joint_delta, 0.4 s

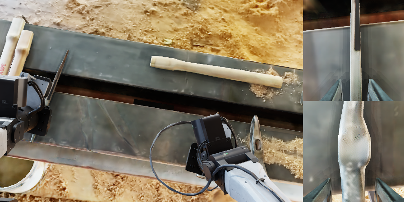R joints 25 76 32 -32 9 30, 223 -175 23, 29 -4 -96, -10 -99 1, 47. L joints 4 76 25 -9 5 8, 277 255 21, 50 -5 -87, -9 -100 0, 29. Camera 0 2 862, 39 -2 -92, 14 -99 9

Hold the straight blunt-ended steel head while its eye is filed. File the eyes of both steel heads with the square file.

R497509492523498496499 L499511491526502503499
